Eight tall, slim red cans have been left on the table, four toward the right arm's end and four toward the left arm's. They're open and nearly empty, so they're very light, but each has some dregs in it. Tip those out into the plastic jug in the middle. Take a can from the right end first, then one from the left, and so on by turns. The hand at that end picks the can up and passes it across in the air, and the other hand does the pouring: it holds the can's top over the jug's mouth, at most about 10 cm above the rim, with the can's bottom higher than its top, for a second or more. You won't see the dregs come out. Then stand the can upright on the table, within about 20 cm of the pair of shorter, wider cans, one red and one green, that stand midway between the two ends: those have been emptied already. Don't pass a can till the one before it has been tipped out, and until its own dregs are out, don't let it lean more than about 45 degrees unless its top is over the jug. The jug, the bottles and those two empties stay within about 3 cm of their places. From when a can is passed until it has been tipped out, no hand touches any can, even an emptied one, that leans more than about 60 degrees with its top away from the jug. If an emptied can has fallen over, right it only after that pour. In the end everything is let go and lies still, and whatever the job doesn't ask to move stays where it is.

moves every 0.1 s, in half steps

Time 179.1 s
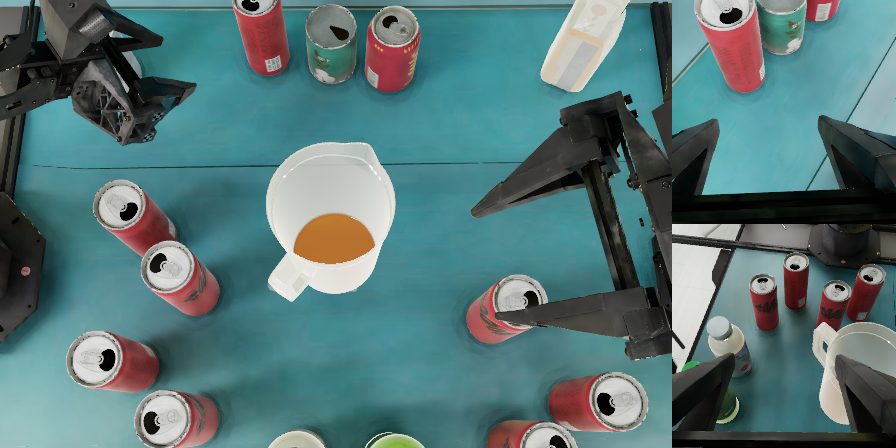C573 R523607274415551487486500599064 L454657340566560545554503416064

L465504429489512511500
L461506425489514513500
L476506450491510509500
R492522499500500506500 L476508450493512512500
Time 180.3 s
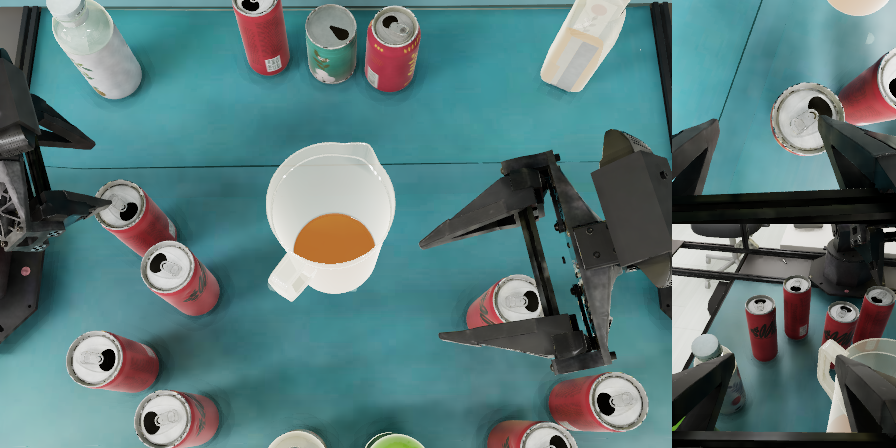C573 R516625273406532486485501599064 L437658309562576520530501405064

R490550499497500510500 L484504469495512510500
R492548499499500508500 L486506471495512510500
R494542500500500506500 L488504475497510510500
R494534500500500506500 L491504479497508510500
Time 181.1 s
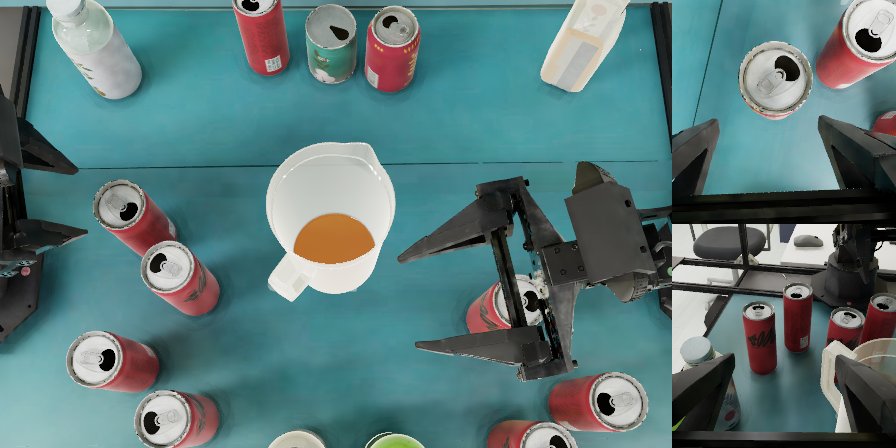C573 R512634272404522485485501599064 L432659302559580513520501402064

R500528500500500502500 L497500486498506506500
R502520502 L499500490498504504500
R504516502 L502500494
R504512502
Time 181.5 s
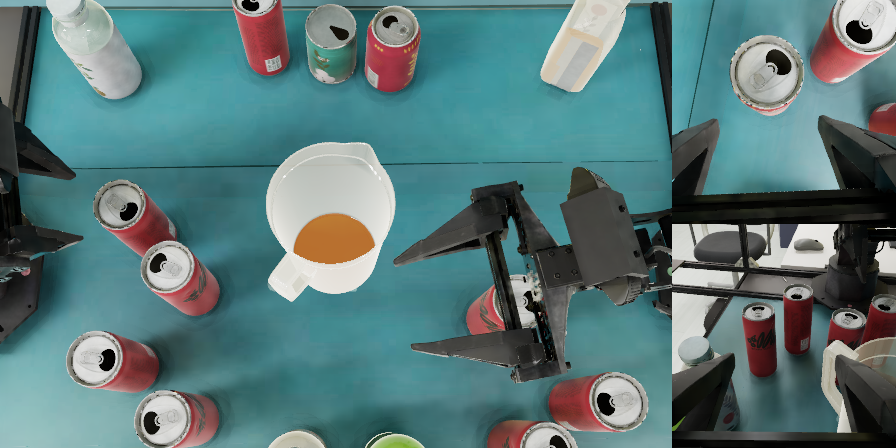C573 R512635272403520485485501599064 L432659301558580511518501402064

R504512502
R504512502
R504512502
R504508502
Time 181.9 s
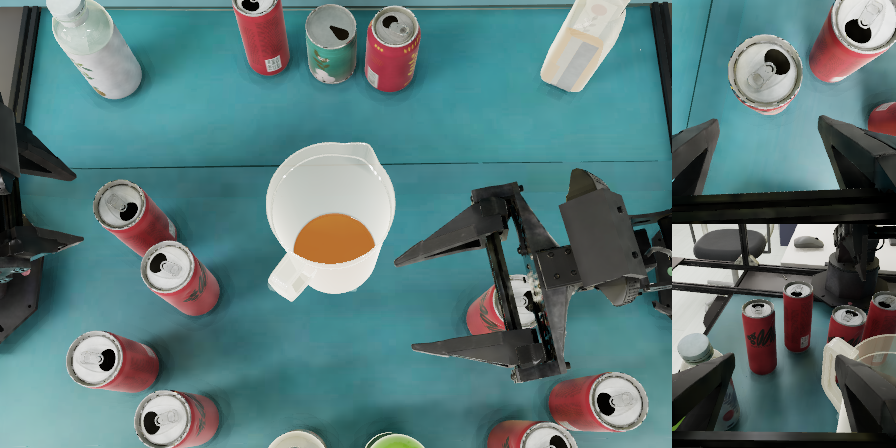C573 R512636272403521485485501599064 L432659301558581511518501402064

R502506500
L502496500
L502494500
L502494502
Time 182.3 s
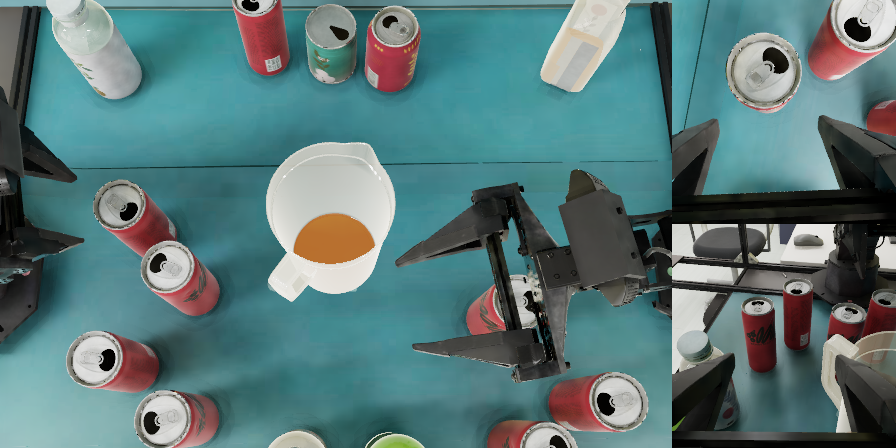C573 R512637272404522485485501599064 L432659301557581510518500402064

L502496502
hold
hold
hold
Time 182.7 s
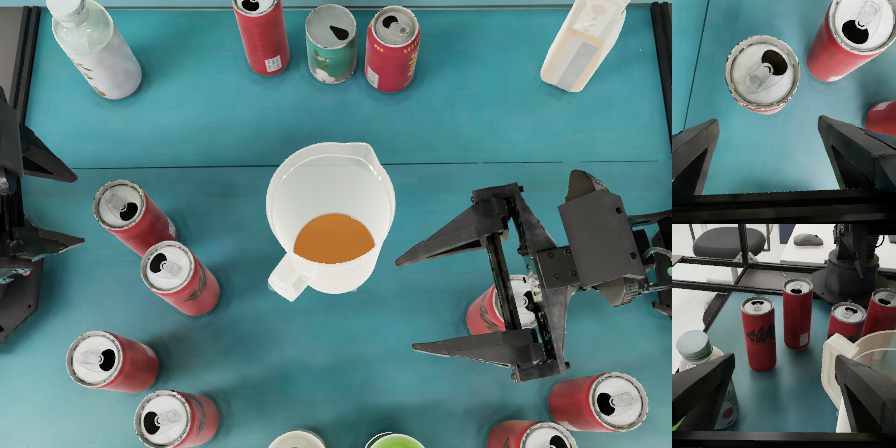C573 R512637272404522485485501599064 L432659301557581510517500402064

hold
L510518507500498500500
L519540511500496500500
L527556512
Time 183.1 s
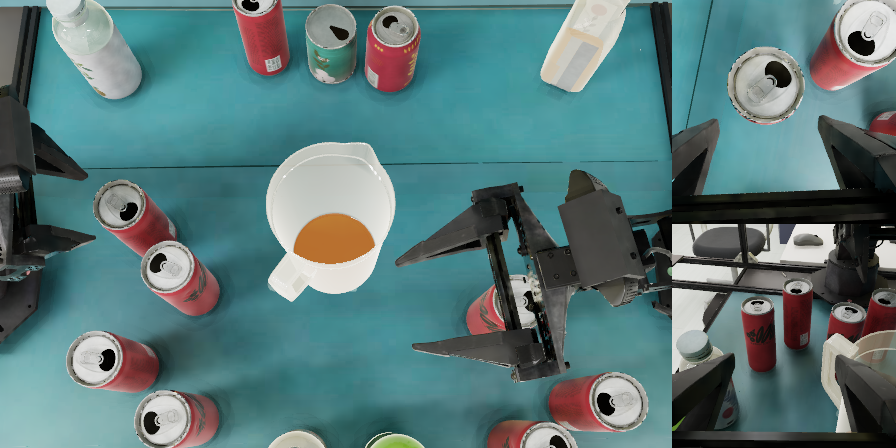C573 R512637272404522485485501599064 L435662302558581511518500402064

L525564510
L524558508
L520554507
L514544505
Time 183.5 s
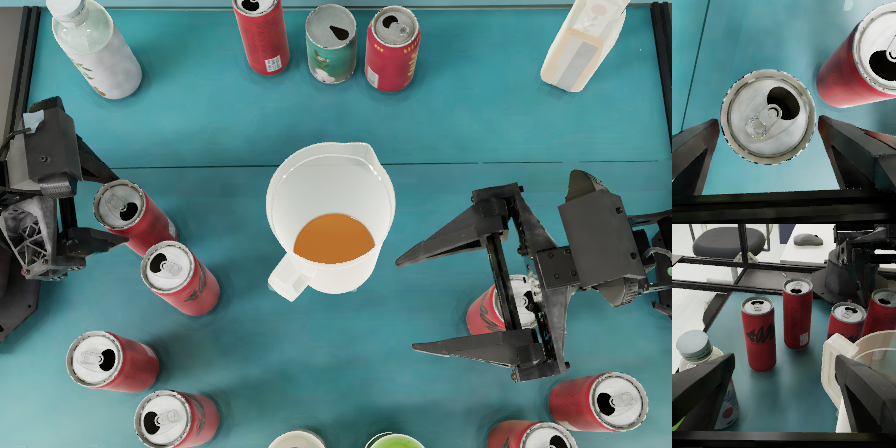C573 R512637272404522485485501599064 L440670304558581511519500402064

L510538505
L504530502
L500524500
L496518500500498502479
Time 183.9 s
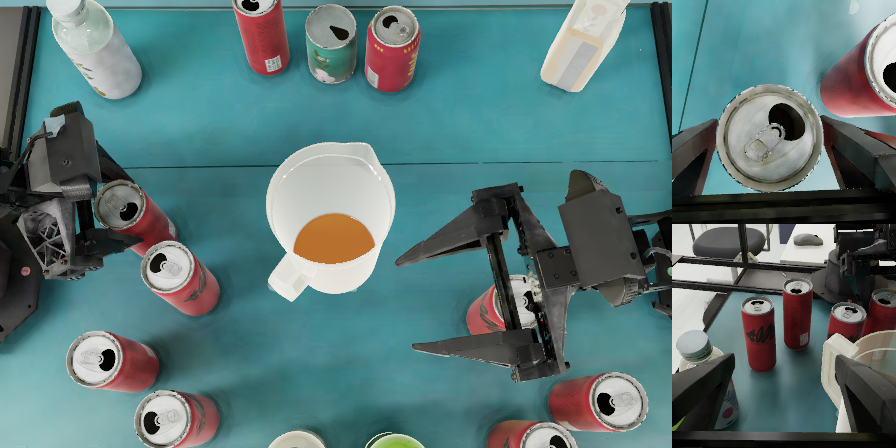C573 R512637272404522485485501599064 L443673305558581512519500402060

L494514498500498502479
L492510495500500502488
L490512495500502504489
L490512495500502504489
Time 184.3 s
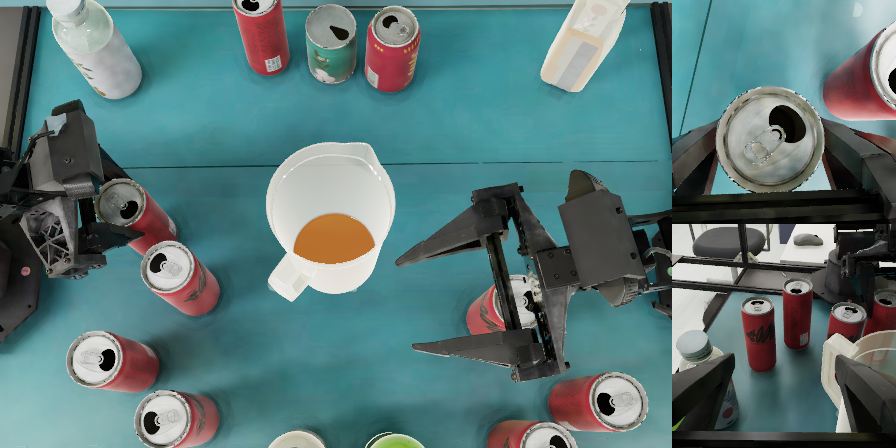C573 R512637272404522485485501599064 L443673305558581512521500402055

L490510493500502502489
L490498495
L490488495
L494468498
L500448498
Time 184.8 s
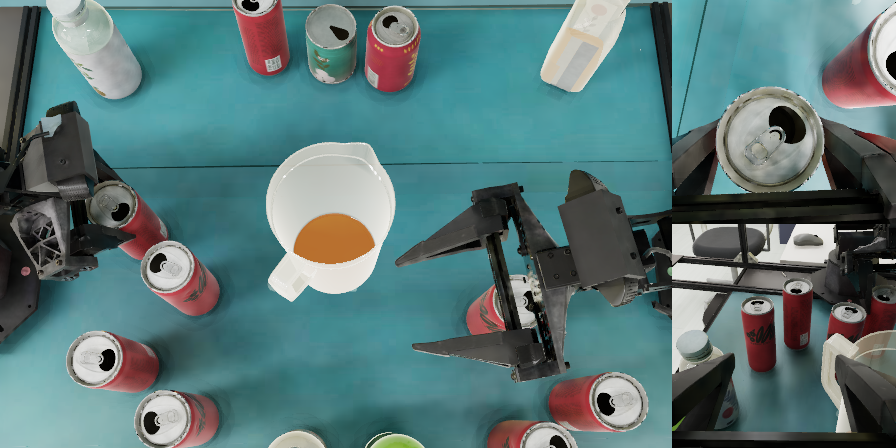C573 R512637272404522485485501599064 L441673304556582512520500402055

L508418501
L510402501
L510382501
L508372501
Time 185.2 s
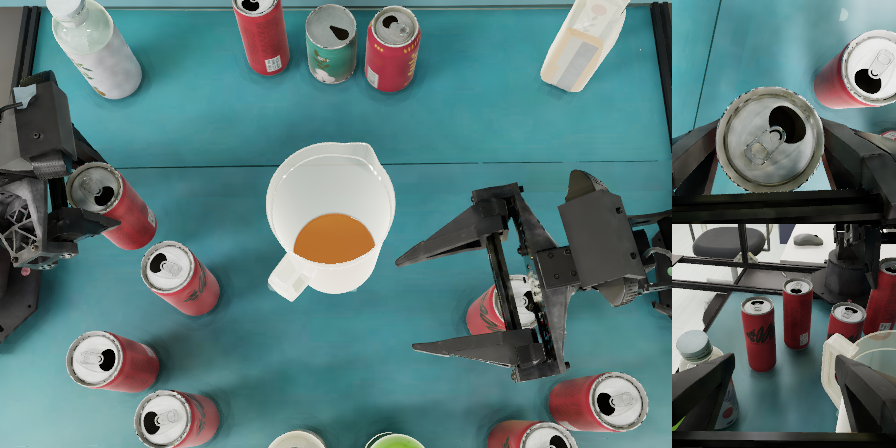C573 R512637272404522485485501599064 L441657304555583511520500402055

L514362495500504496490
L519360489500508496490
L540370469500518496490
L560386452500526496490
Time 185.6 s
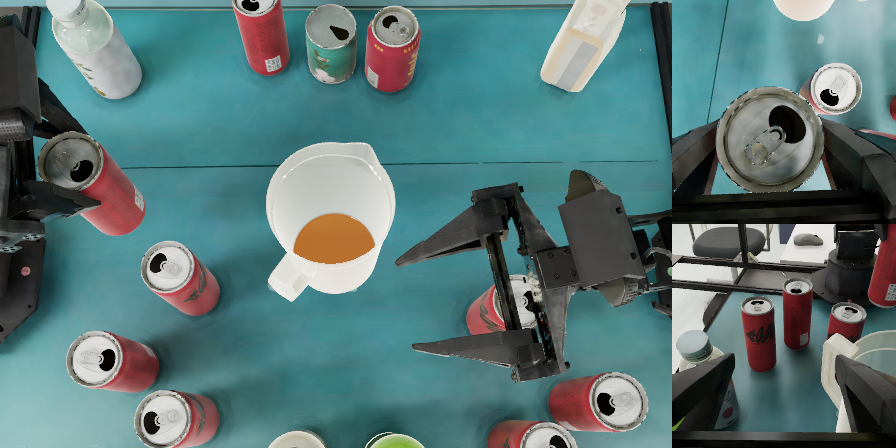C573 R512637272404522485485501599064 L445636301556583508513500401055

L570416445500528496490
L570438447500524494490
L568452449500522494490
L545462465500514494490
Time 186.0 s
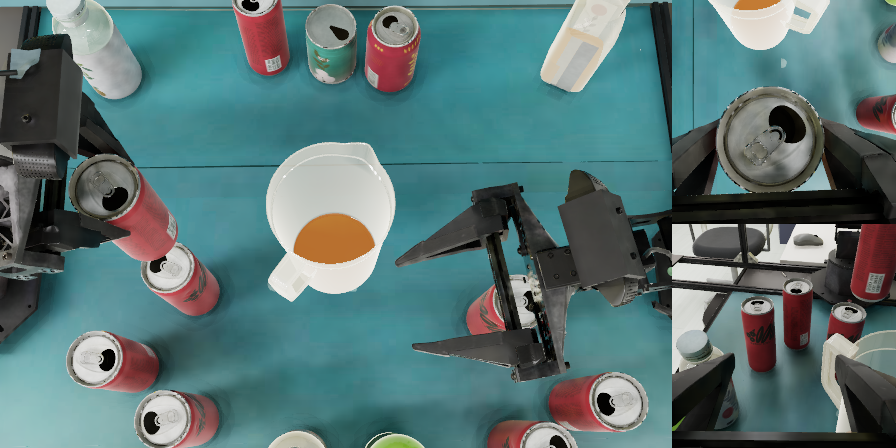C573 R512637272404522485485501599064 L456628292556583499498500400055

L545462465500514494490
L553458462498514494490
L564454450498518494490
L543464463498512494490
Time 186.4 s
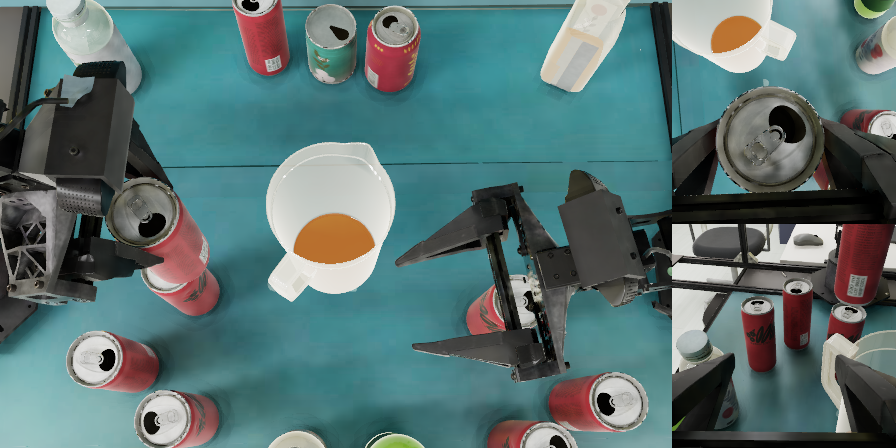C573 R512637272404522485485501599064 L465625286555583494490500401055

L543464463500512494490
L553458460499512492490
L564454450499514492490
L543460465499510492490
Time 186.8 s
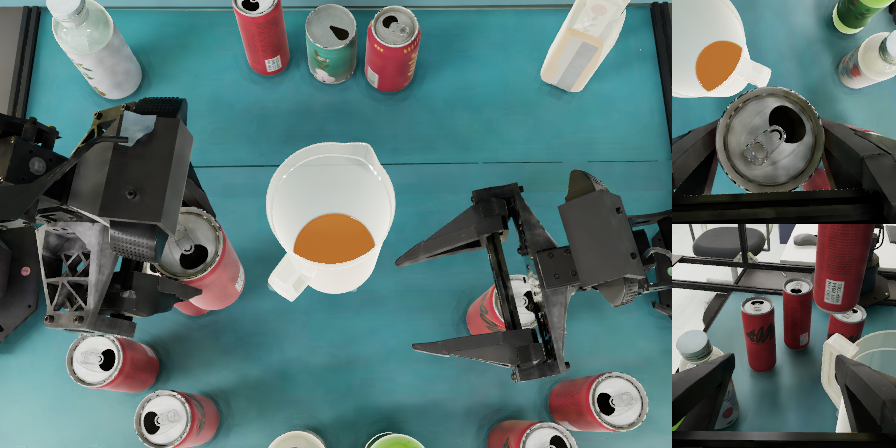C573 R512637272404522485485501599064 L474623279555583490483500401055

L546466467498508494490
L558470468498508494490
L571472461498508494490
L546472471499506492490
